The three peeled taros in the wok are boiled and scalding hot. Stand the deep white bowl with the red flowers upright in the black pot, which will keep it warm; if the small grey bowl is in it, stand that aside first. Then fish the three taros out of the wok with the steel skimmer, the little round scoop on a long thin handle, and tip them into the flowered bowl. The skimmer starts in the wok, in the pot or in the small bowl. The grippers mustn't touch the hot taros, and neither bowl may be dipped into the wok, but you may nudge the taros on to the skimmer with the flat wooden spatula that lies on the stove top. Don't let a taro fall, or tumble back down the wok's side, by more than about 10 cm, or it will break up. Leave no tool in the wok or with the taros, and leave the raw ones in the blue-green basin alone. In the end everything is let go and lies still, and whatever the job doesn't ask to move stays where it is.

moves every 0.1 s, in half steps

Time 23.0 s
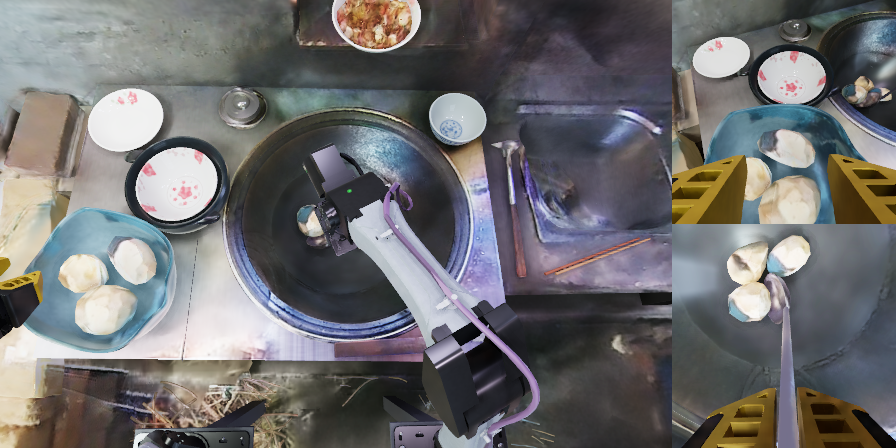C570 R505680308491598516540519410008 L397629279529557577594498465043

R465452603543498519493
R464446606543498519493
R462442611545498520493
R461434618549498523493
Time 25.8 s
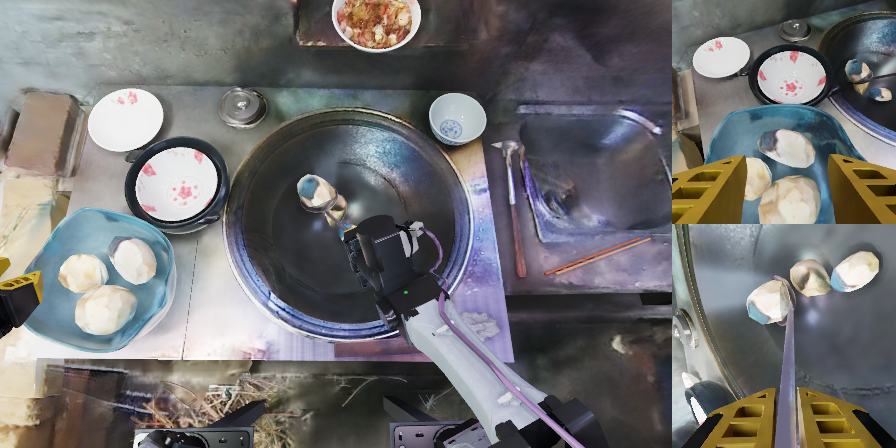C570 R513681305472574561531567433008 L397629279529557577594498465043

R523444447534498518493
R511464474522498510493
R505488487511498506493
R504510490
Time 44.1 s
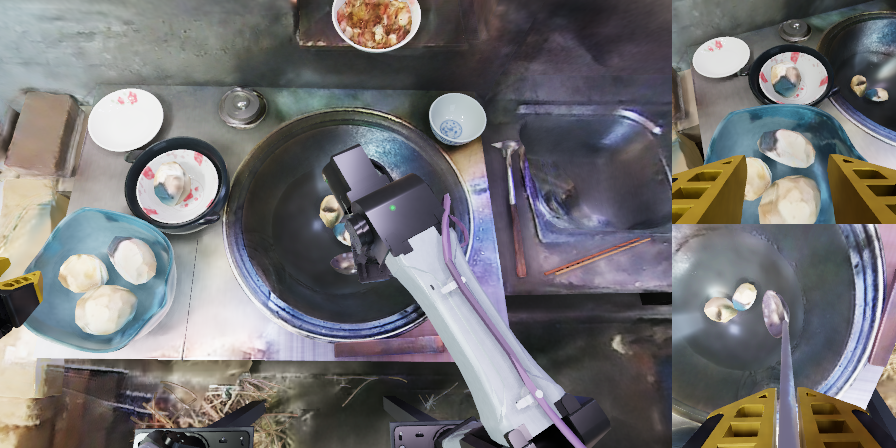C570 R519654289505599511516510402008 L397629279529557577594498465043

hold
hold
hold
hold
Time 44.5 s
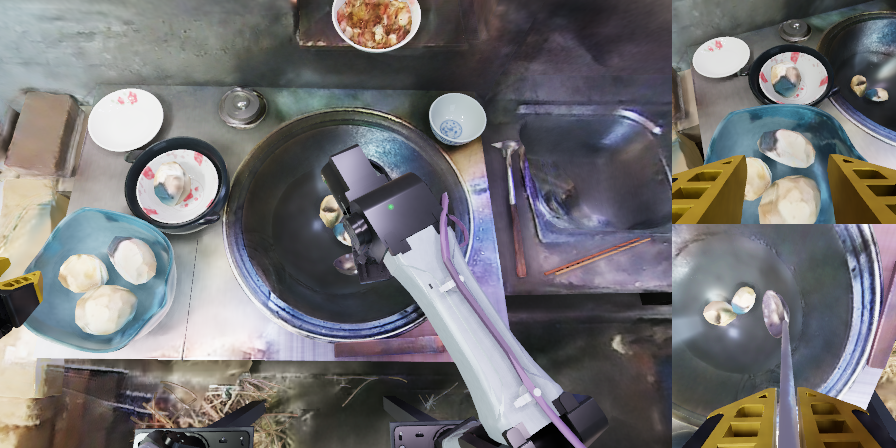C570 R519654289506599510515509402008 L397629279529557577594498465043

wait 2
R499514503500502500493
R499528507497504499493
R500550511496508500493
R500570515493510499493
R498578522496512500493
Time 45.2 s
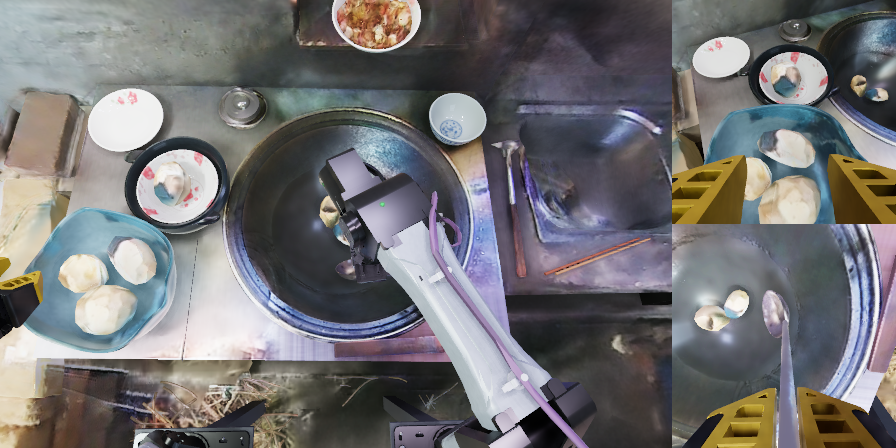C570 R519659289509599506513505401008 L397629279529557577594498465043

R496576532499510503493
R495570539506508504493
R496564543509506505493
R497560545511506506493
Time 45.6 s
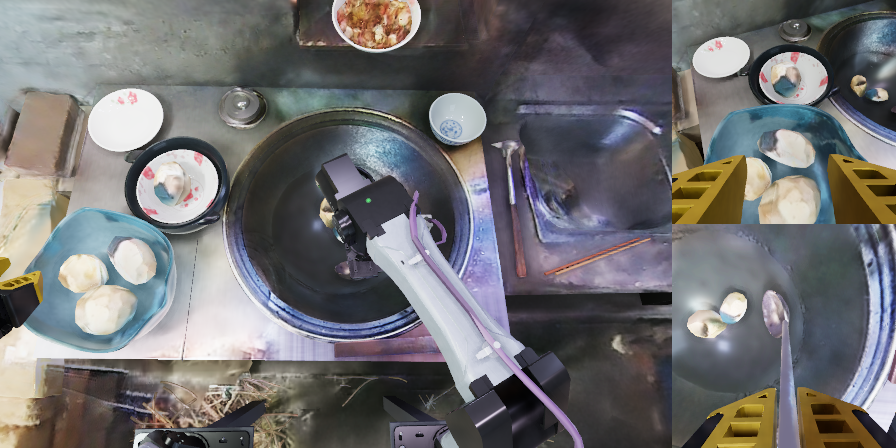C570 R518668292509599505511504401008 L397629279529557577594498465043

R498558546513504505493
R500552546516504506493
R500548548518502506493
R498536553519502505493
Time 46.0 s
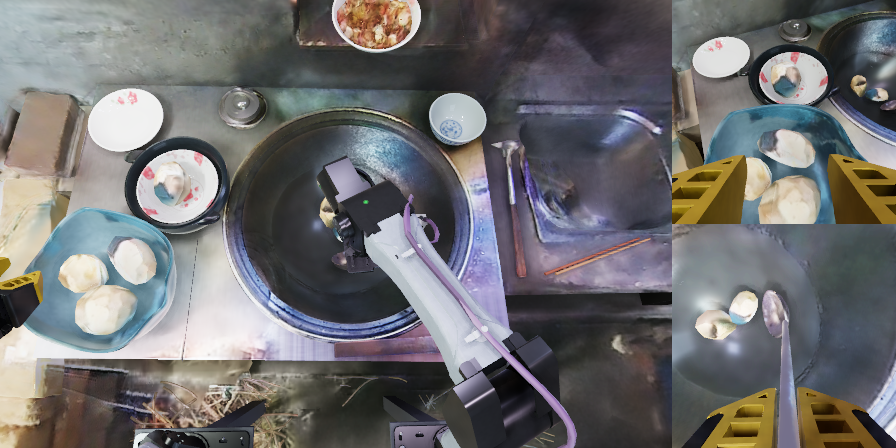C570 R517675297507599510510510401008 L397629279529557577594498465043

R498526557519502505493
R498518562519500505493
R498512564521500504493
R496502573526500504493
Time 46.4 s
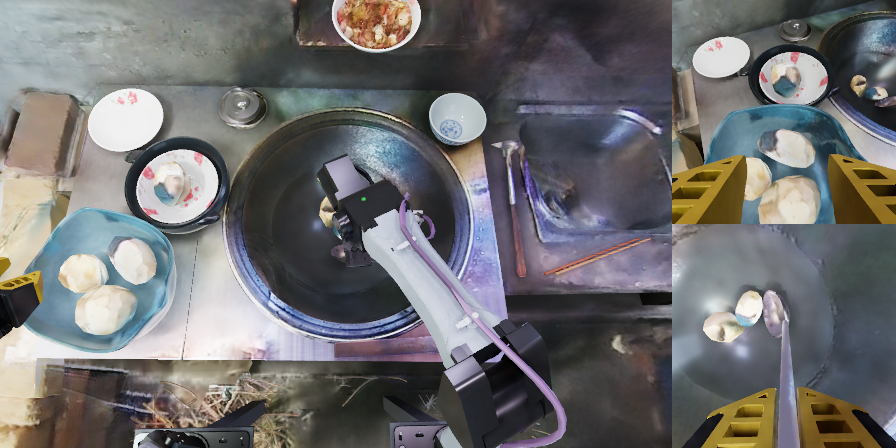C570 R517678301508599513509512401008 L397629279529557577594498465043

R492494579528500506493
R489486587531500507493
R487480594535498507493
R484476598538498508493
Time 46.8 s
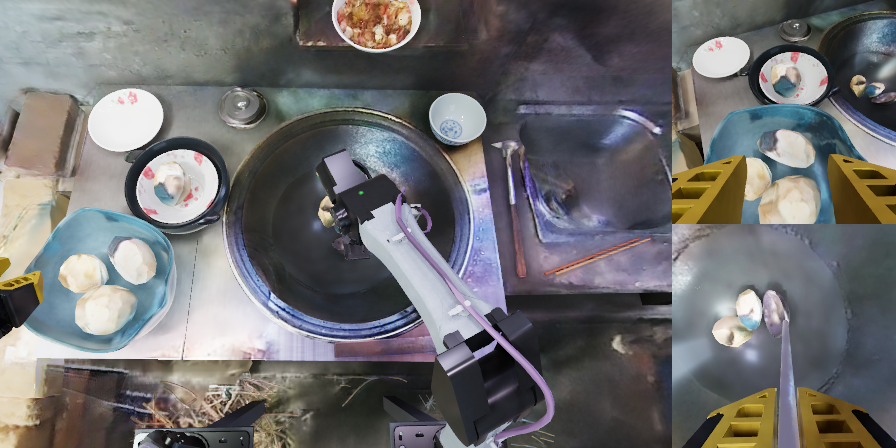C570 R517680305509598515509515401008 L397629279529557577594498465043

R482472603541498509493
R481470605541498511493
R480464612544498512493
R480458617547500513493
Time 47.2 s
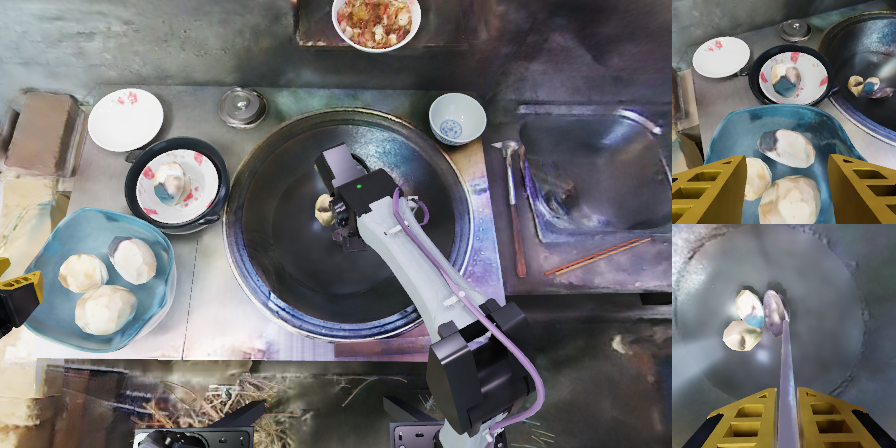C570 R516680309509598518510517402008 L397629279529557577594498465043

R478452620549500514493
R476446625552500515493
R473440628554500514493
R472438631556500515493
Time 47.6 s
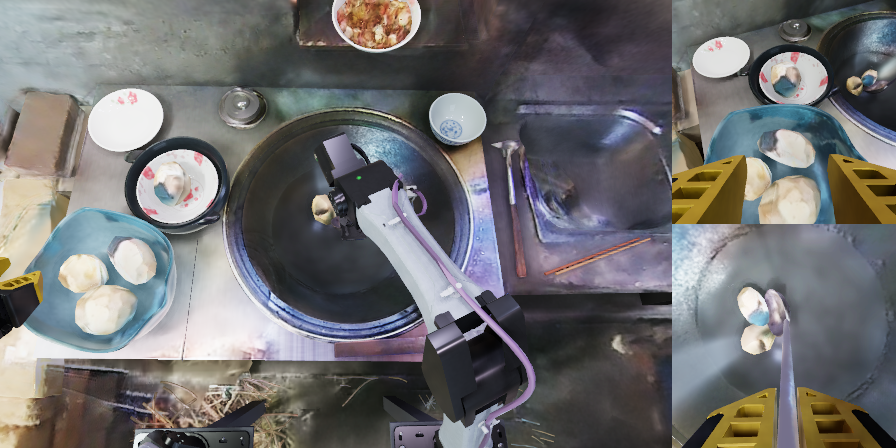C570 R515679315509597524510523403008 L397629279529557577594498465043

R474438626554498514493
R471442618550498516493
R469442617551498518493
R469446602546498517493
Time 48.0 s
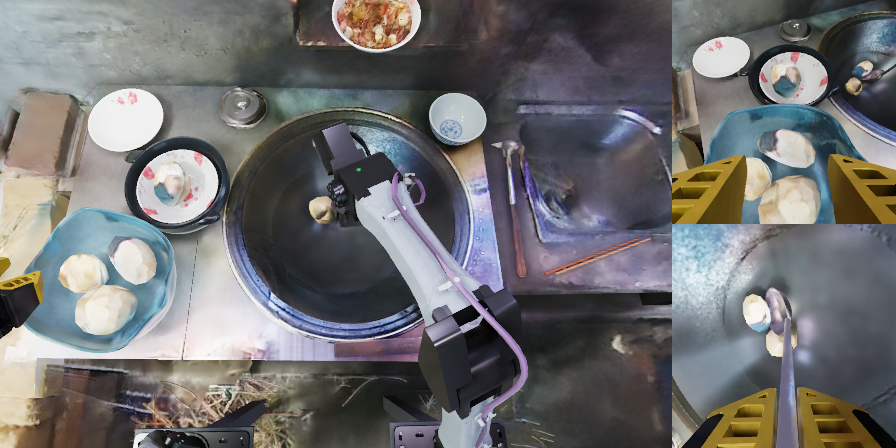C570 R515677322509595530510529405008 L397629279529557577594498465043

R475452586541498515493
R485458569533500512493
R490464558528500510493
R490464558528500510493
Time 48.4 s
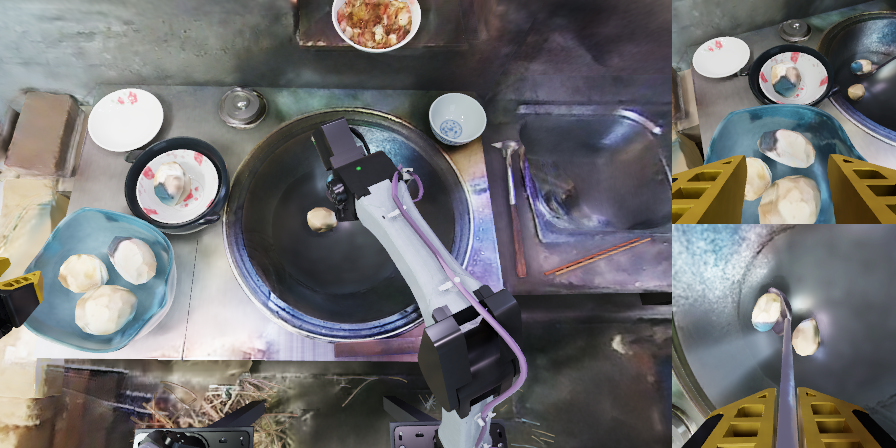C570 R513676325506593535509535407008 L397629279529557577594498465043

R490464558528500510493
R490464558528500510493
R489466557528500510493
R488466555528500510493
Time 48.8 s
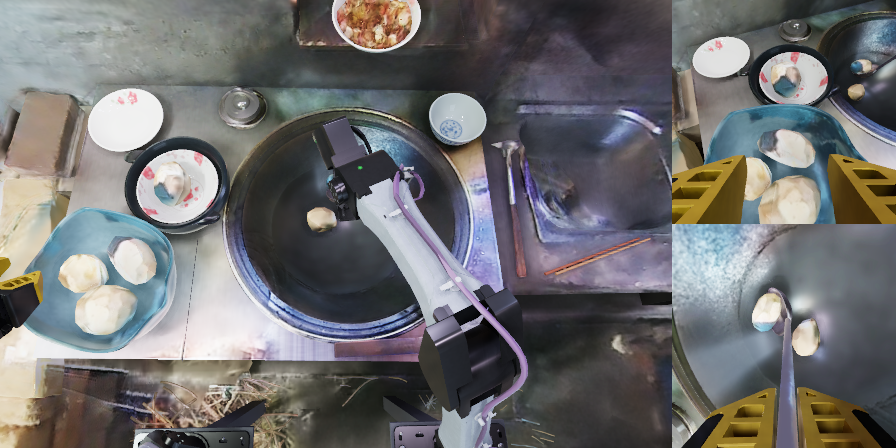C570 R513676325506593535510535407008 L397629279529557577594498465043

R486466556527502508493
R486468554527502508493
R485468552527502508493
R488474548525502509493
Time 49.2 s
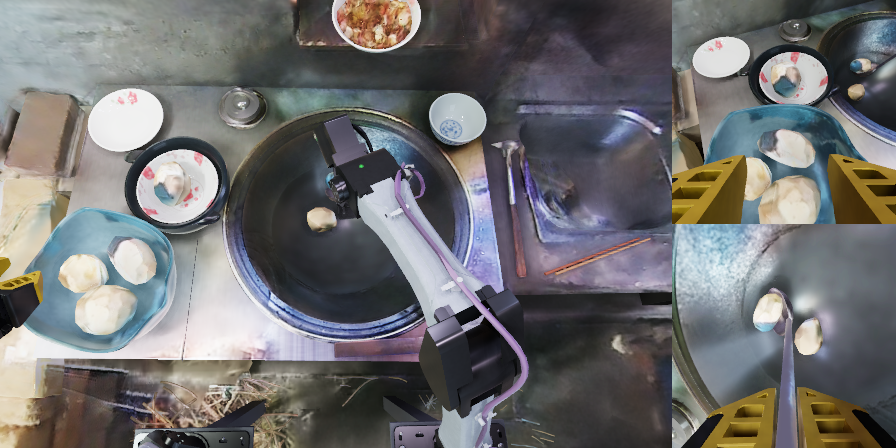C570 R513675326505593536511535407008 L397629279529557577594498465043

R487476547525504507493
R487476547525504507493
R493482531530502509493
R498486516537502511493
R507504480552502511493
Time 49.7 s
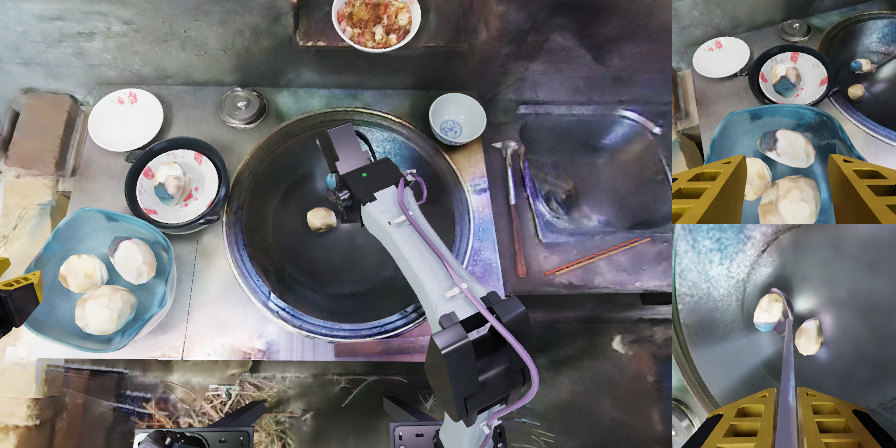C570 R514675325504592538511538408008 L397629279529557577594498465043

R514514455564502512493
R527510441570494512493
R538498436570488512493
R559464439562476513493
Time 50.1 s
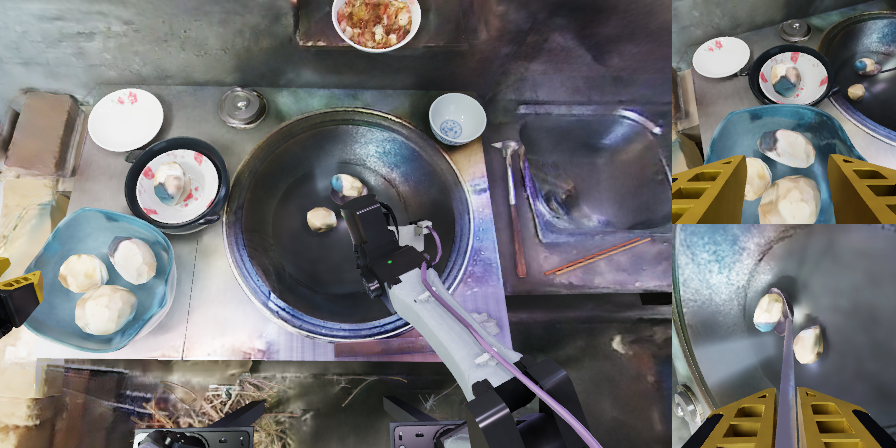C570 R520684312499581559510559420008 L397629279529557577594498465043

R571438438556464514493
R555428451543460515493
R525438457533458512493
R482466468517460510493
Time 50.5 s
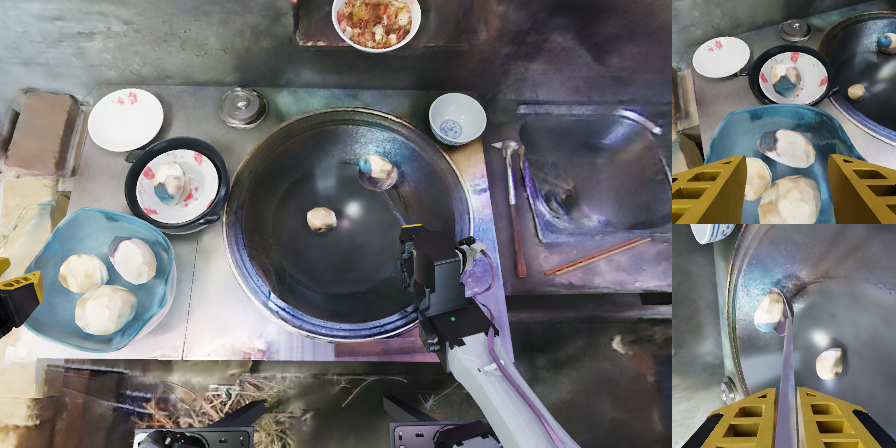C570 R539675305495564577511577437008 L397629279529557577594498465043

R458496468506462508493
R452514468497468508493
R456518467495472509493
R459514469497476508493
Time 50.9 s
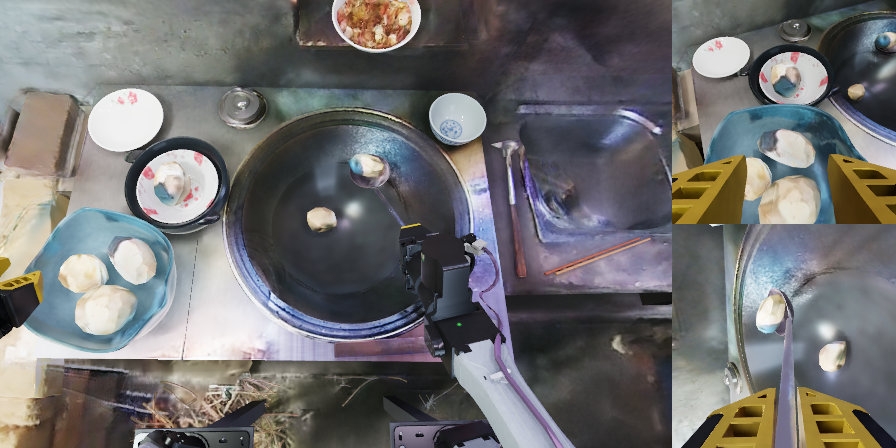C570 R537673305488561579516579441008 L397629279529557577594498465043

R462514471497478508493
R468510476497482508493
R470500486499486507493
R478494494500490506493
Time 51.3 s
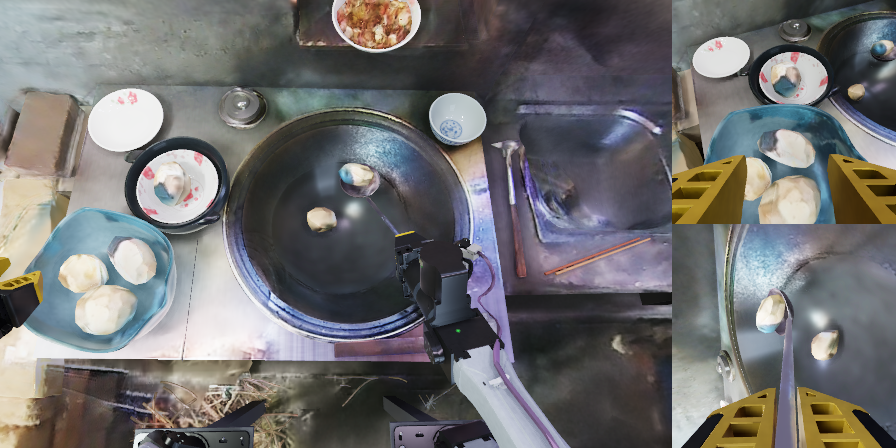C570 R534675302482562576518578441008 L397629279529557577594498465043

R488496496502494504493
R497498499
R502502499
hold
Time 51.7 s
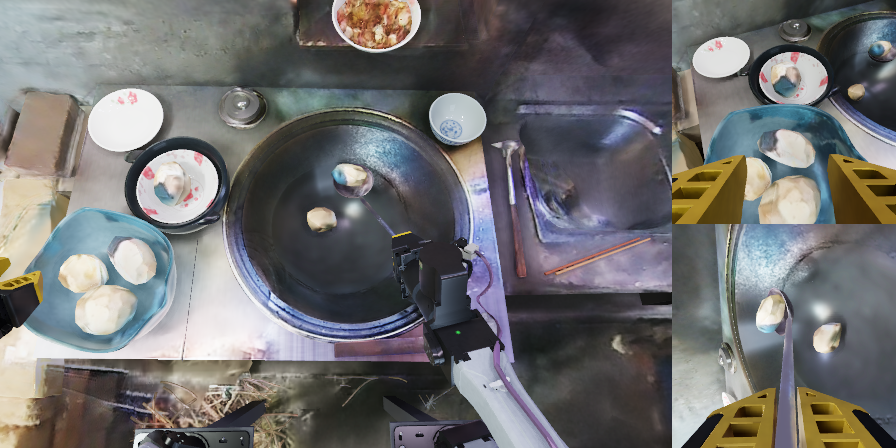C570 R533674301479561576519579441008 L397629279529557577594498465043

hold
hold
hold
hold
hold
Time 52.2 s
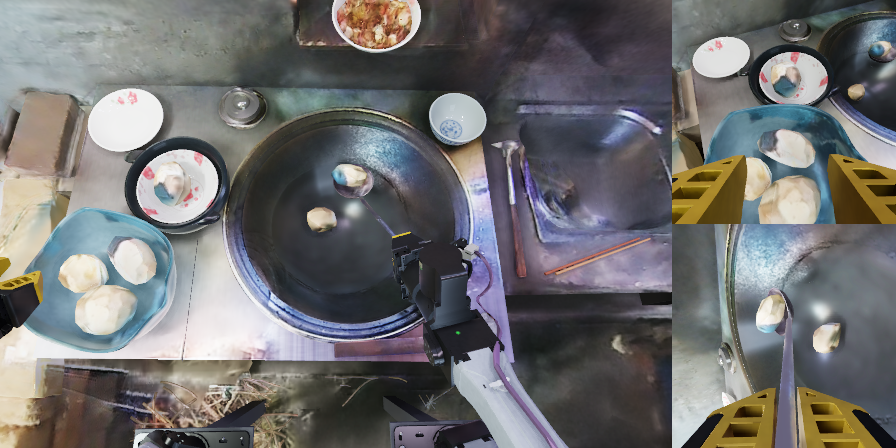C570 R533674301479561576519579441008 L397629279529557577594498465043

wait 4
R490486498500498500493
R479472496501494502493
R453438491503488503493
R432408487503482503493
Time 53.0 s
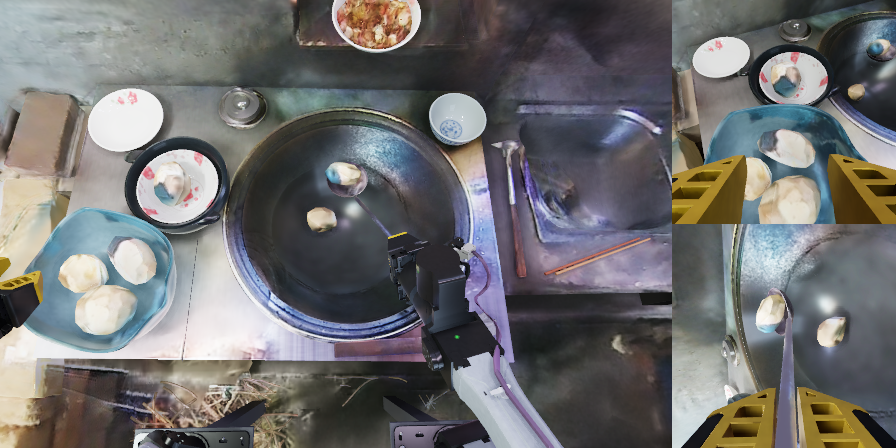C570 R529670300476560576521580444008 L397629279529557577594498465043

R415382488503478503493
R408370488504478505493
R406380487502478506493
R406396483499478503493
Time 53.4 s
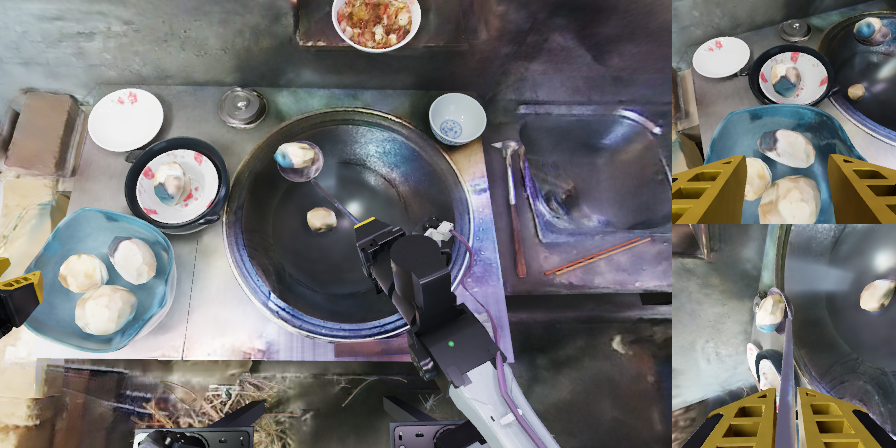C570 R512649300461552576526586455008 L397629279529557577594498465043

R400422483496476502493
R393442488494476500493
R384484497493474499493
R377518502494470496493
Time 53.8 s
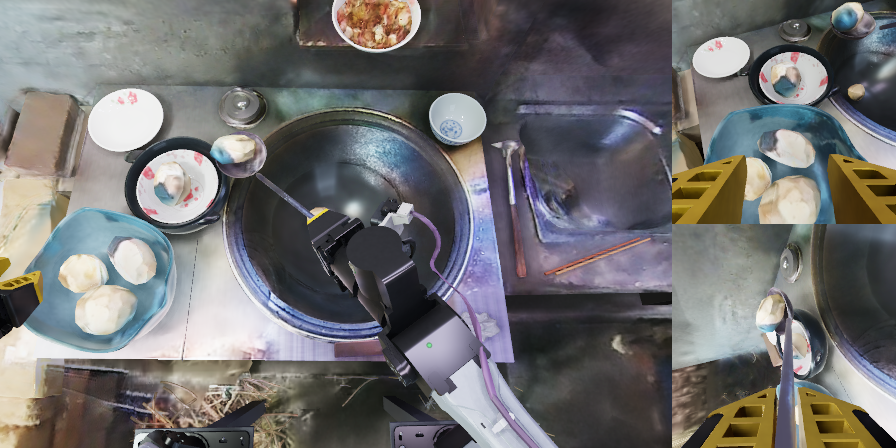C570 R494638297448548570531587463008 L397629279529557577594498465043

R388546508502466488493
R397548517515464485493
R419526525534460477493
R435508527548456474493
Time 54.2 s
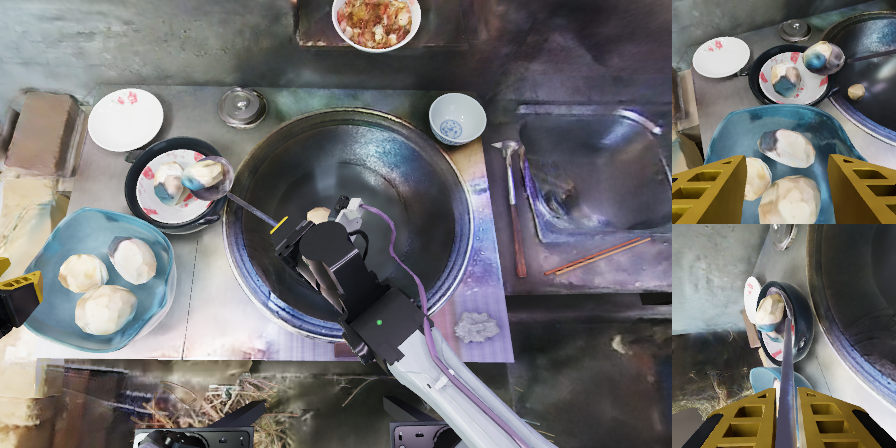C570 R481648298442552563547584473008 L397629279529557577594498465043

R459496526554452464493
R471490525558452458493
R481486523559454456493
R484484524558456456493
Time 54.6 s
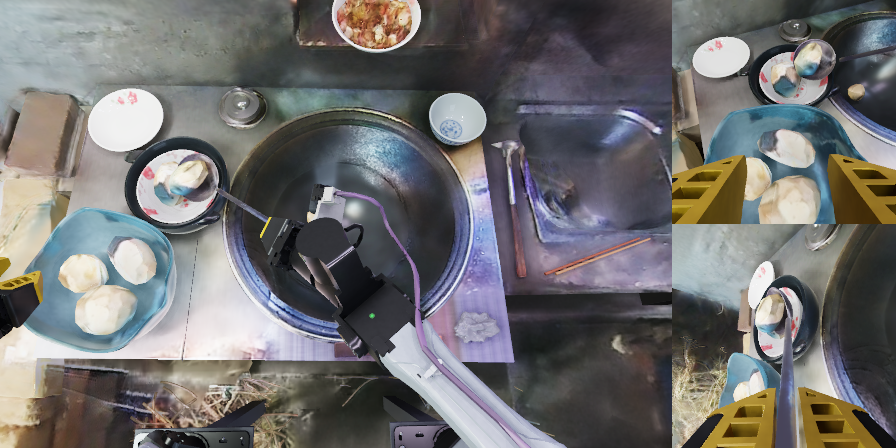C570 R478647300438547562565575508008 L397629279529557577594498465043

R487486525554458458493
R487484527551460461493
R487484525549462462493
R486482523547462463493
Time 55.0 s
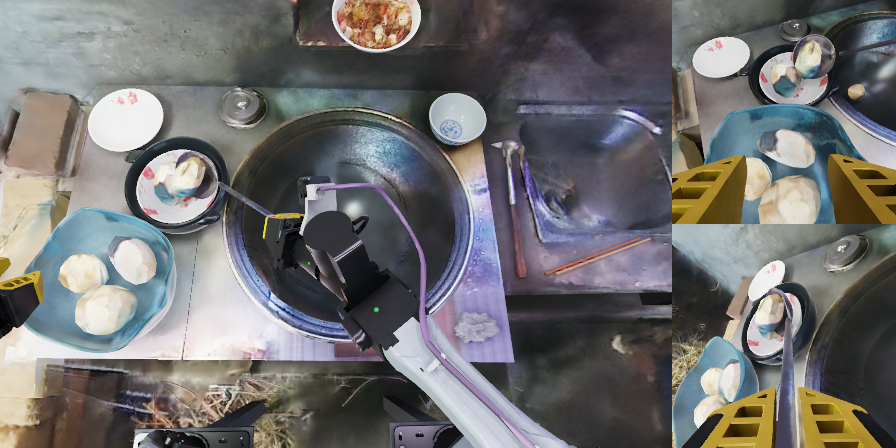C570 R479645302435545562574556537008 L397629279529557577594498465043

R483480522545464464493
R482480520545464464493
R482478518548460460493
R481480517551458457493
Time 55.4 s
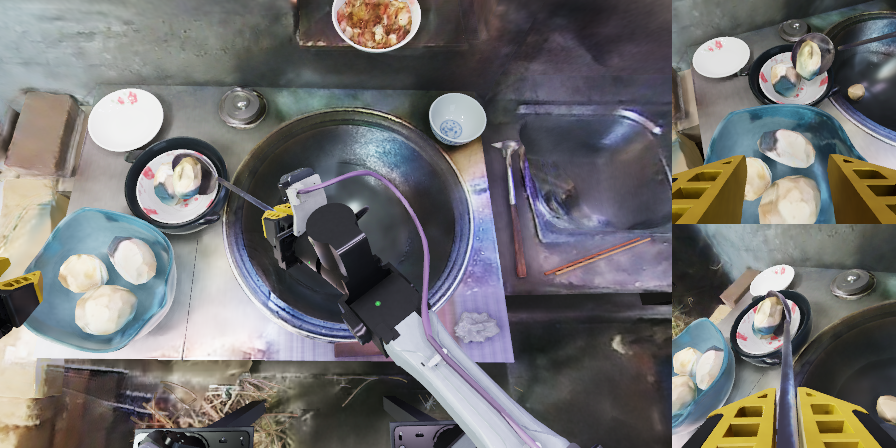C570 R478642304433542561574530560008 L397629279529557577594498465043

R480480515553456456493
R480486510554456453493
R482494510543462458493
R484502509533468465493
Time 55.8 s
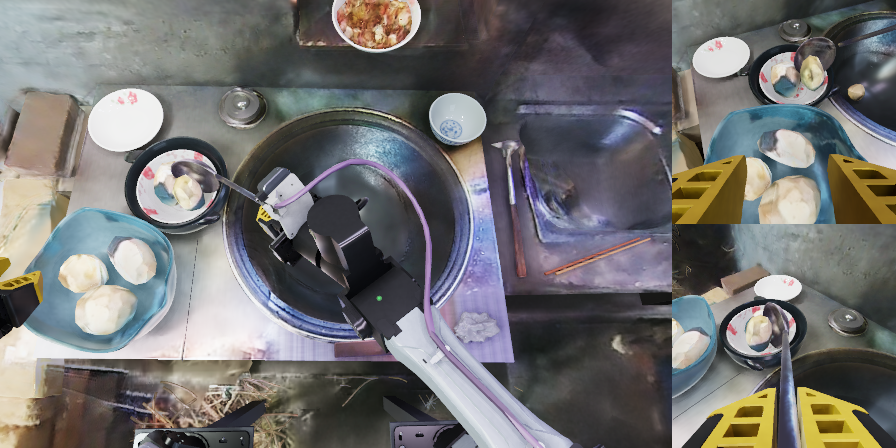C570 R476637305430539560564497576008 L397629279529557577594498465043

R486508508516478476493
R492520506504486483493
R493532505495492487493
R496534506491494489493
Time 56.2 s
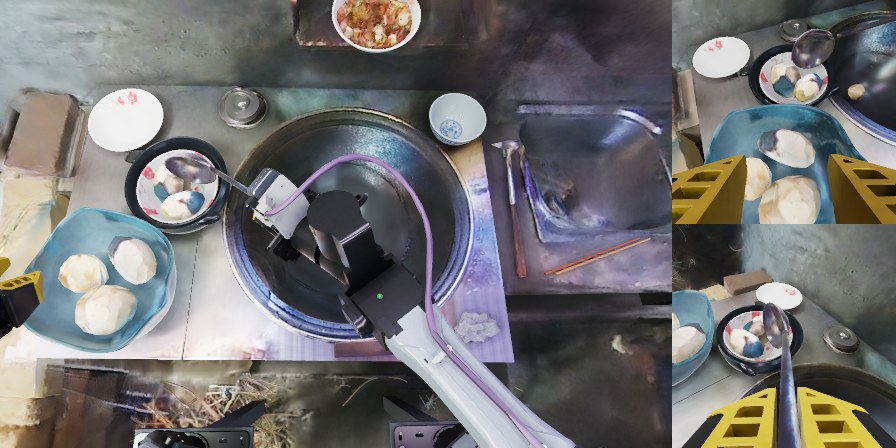C570 R476634305429537560559486579008 L397629279529557577594498465043

R496534506488496492493
R496536506488496492493
R497534503486498493493
R499528498489498494493
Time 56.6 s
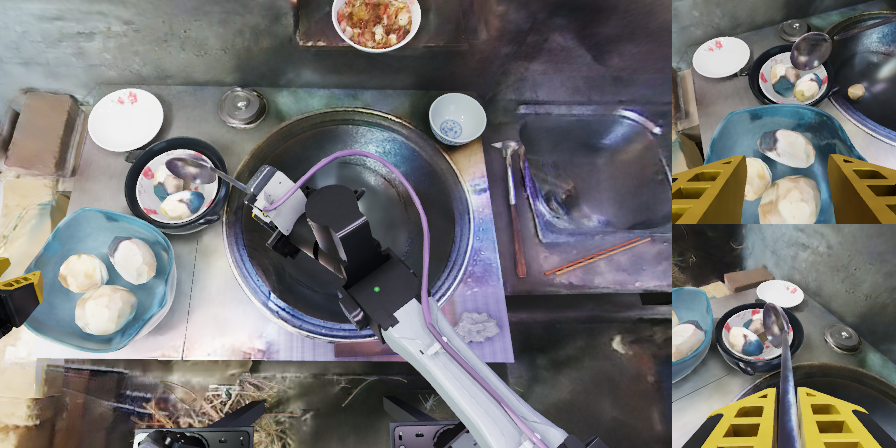C570 R475636307428538559558486580008 L397629279529557577594498465043

R500524496491498493493
R501524493491498495493
R501524493491498495493
R501524493491498495493
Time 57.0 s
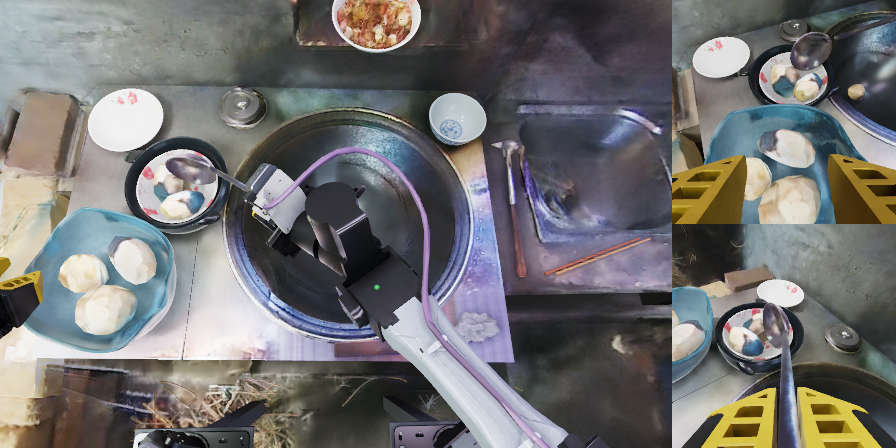C570 R475635307428538558558486580008 L397629279529557577594498465043

R501524493491500495493
R501522493491500495493
R501522493494500496493
R502522495494500496493
R502522495494500496493
R502522495494500496493
R502520495494500496493
R503520497494500496493
R503520497494500496493
R503520497494500496493
R503518497494500496493
R501518497494500496493
R501516497
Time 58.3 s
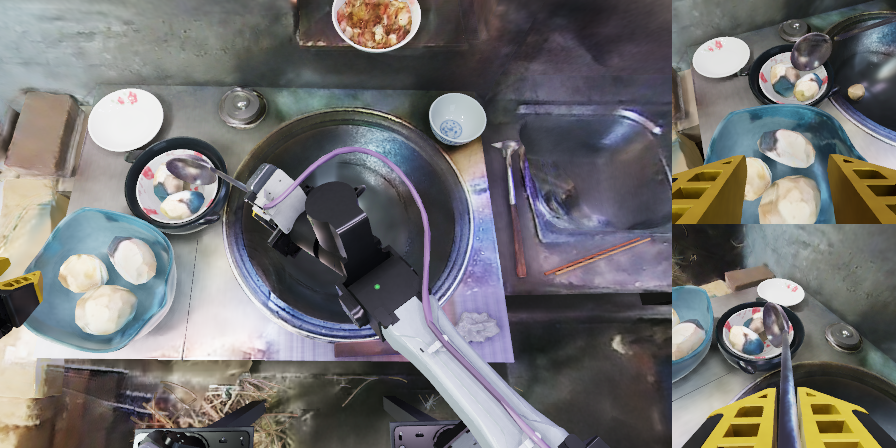C570 R475636307428539558558487580008 L397629279529557577594498465043

R502502499
R503488501
R508456503494502500493
R511422506496504506493
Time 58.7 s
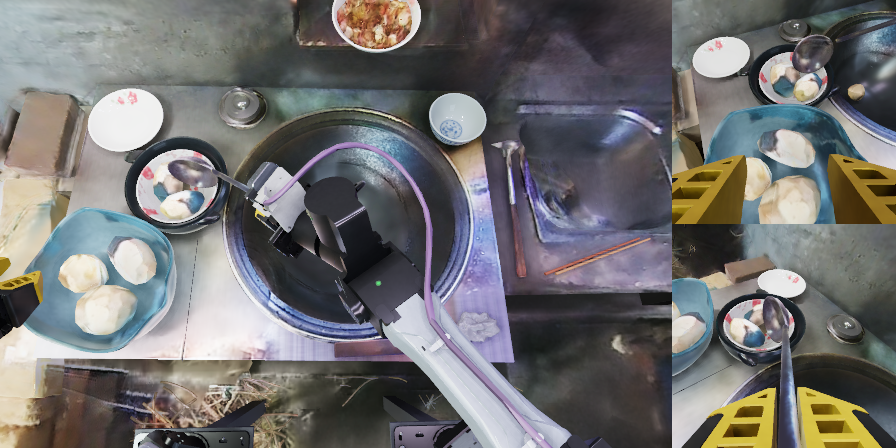C570 R476636307430543557558488581008 L397629279529557577594498465043

R537410500484516524493
R558394498475530545493
R590398488458552565493
R612396473446570579493
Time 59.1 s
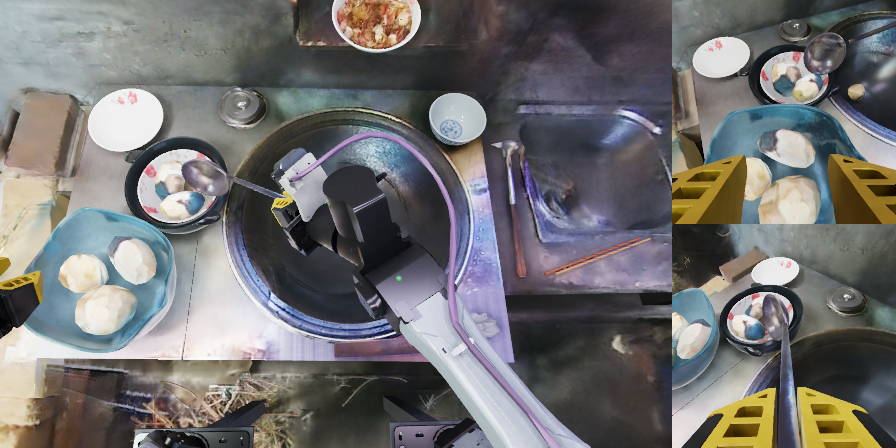C570 R485635305433550555570516570008 L397629279529557577594498465043

R612402466441584583493
R603406472438594580493
R595404484441602577493
R599404489442608574493
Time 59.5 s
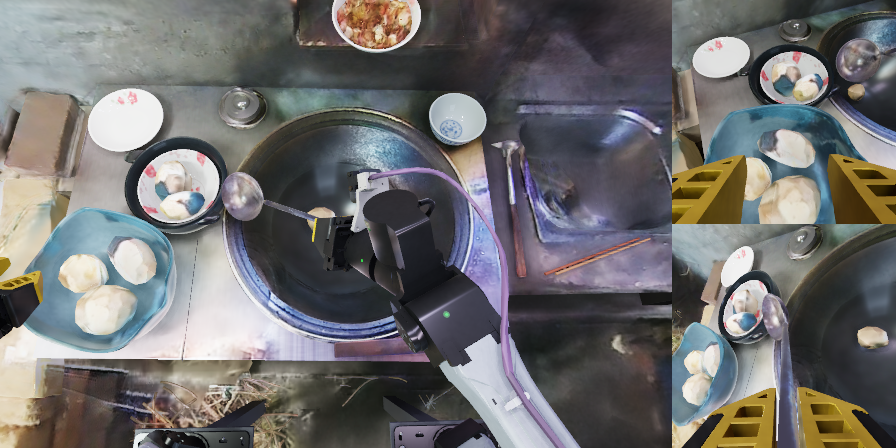C570 R498637298444560557581552526008 L397629279529557577594498465043

R605414497449606558493
R606420505458600546493
R609454513466584523493
R609494517469568504493
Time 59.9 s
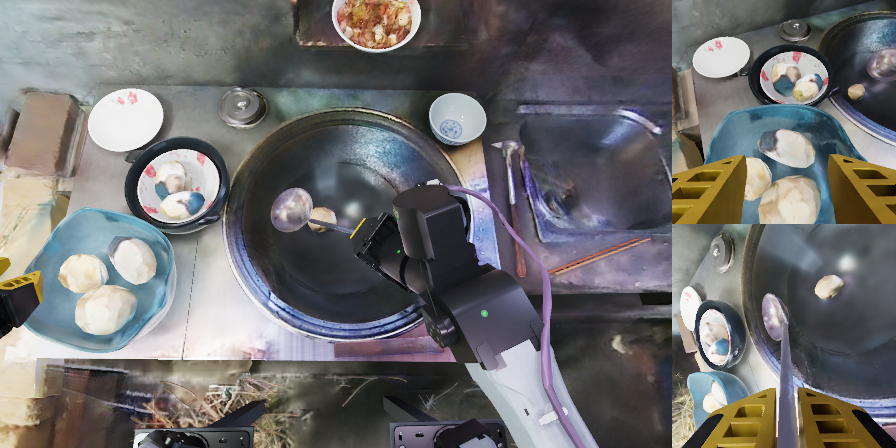C570 R516641293464579550570558458008 L397629279529557577594498465043

R605530523468556490493
R601552529467546479493
R572546543477534475493
R546536559486526476493
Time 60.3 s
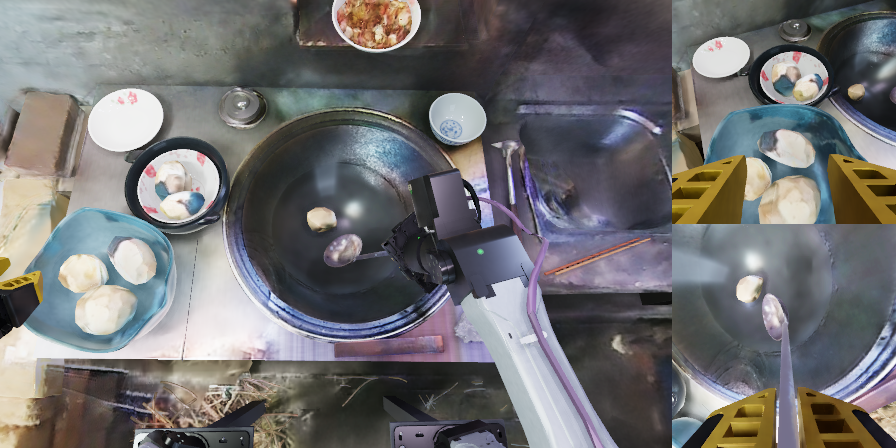C570 R530659292484596524564529429008 L397629279529557577594498465043

R505520578499518477493
R480512591509512479493
R474494587518510482493
R474482578522508486493
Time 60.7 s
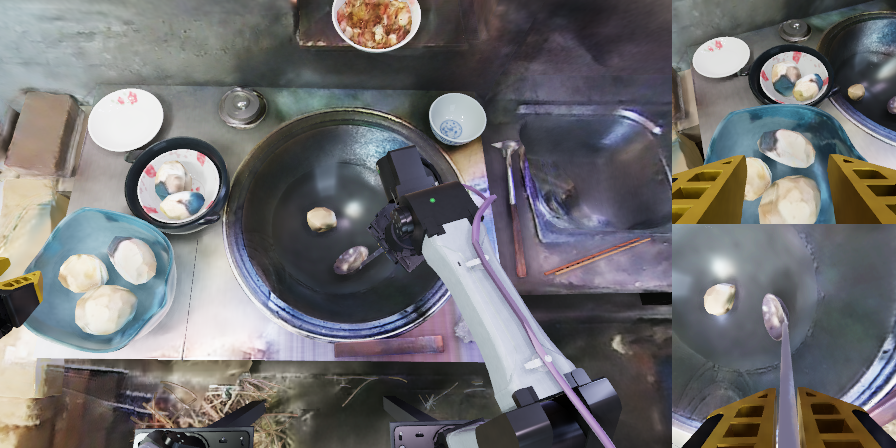C570 R528669298494599512565513425008 L397629279529557577594498465043

R489464561527508491493
R499454555528508495493
R502450547529506497493
R501452545529506497493
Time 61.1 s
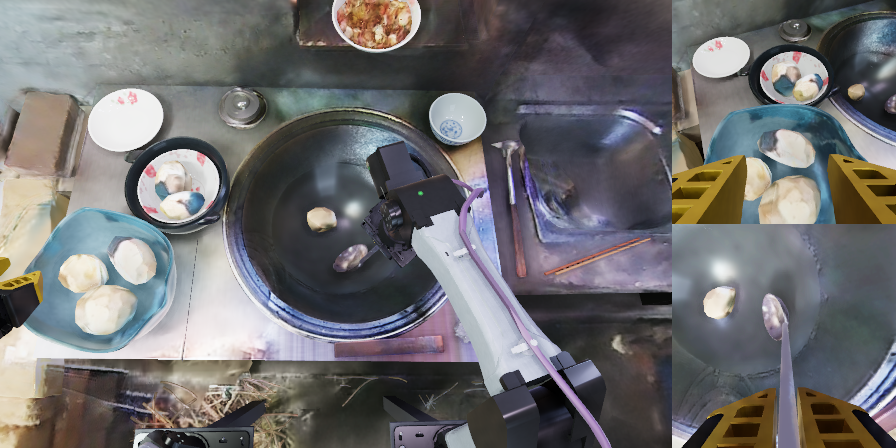C570 R527670300496599512564512424008 L397629279529557577594498465043

R501452545529506497493
R501452545529506497493
R500456541527504497493
R501464532522502500493
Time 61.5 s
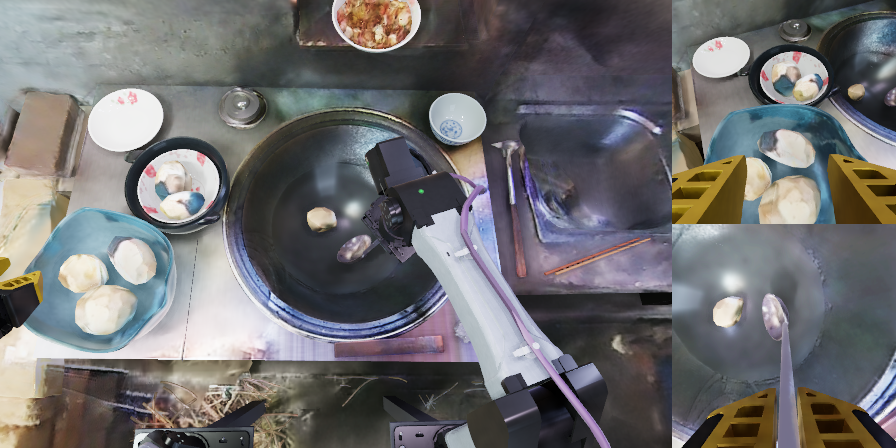C570 R527667303499599517563514424008 L397629279529557577594498465043

R498474522516502502493
R498478516512500504493
R496480512510500504493
R497484508508500503493
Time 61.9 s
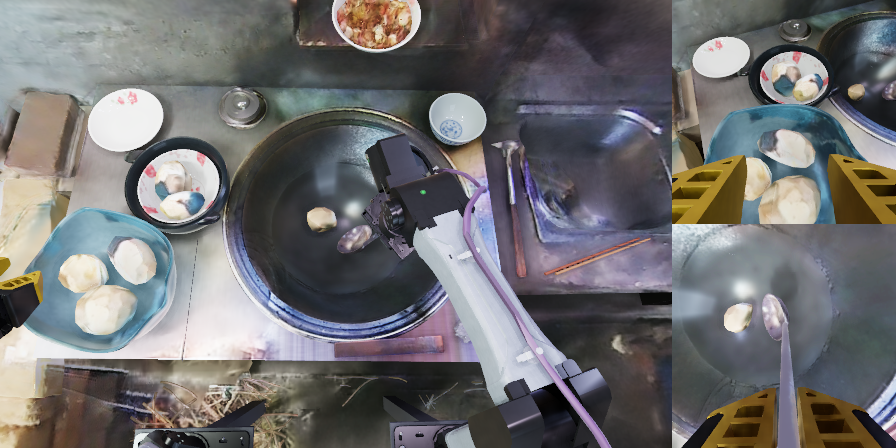C570 R527665305499598522563518424008 L397629279529557577594498465043

R498490505
hold
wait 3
R498516501497498499493
R498528505496498500493
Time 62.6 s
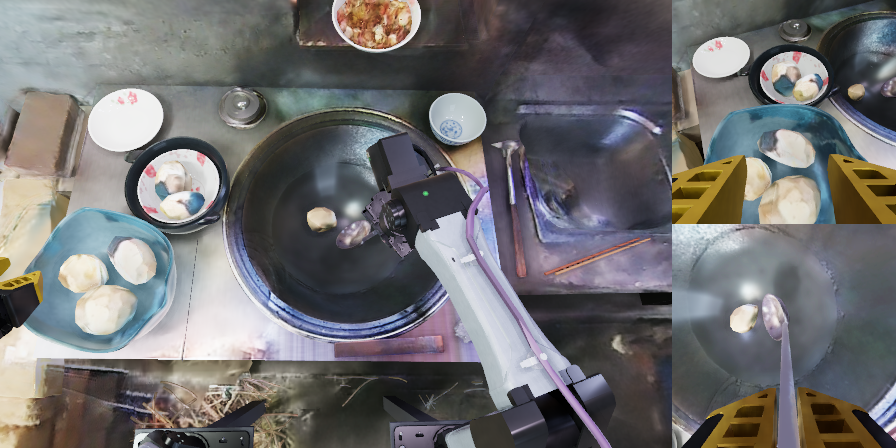C570 R527664305498597524562520424008 L397629279529557577594498465043

R495550509493496499493
R494572511488494496493
R491592515483492496493
R488608514479492496493
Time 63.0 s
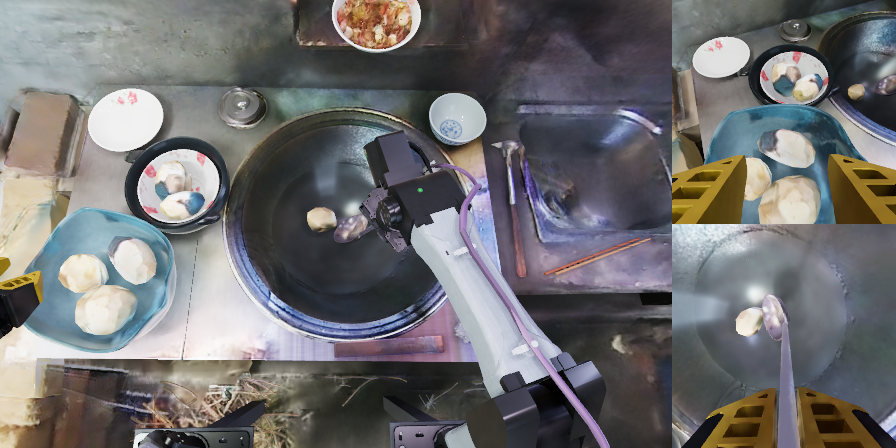C570 R526668309498597525563521425008 L397629279529557577594498465043

R481600517481492497493
R472582520487492499493
R461560527490492502493
R451544533493492503493
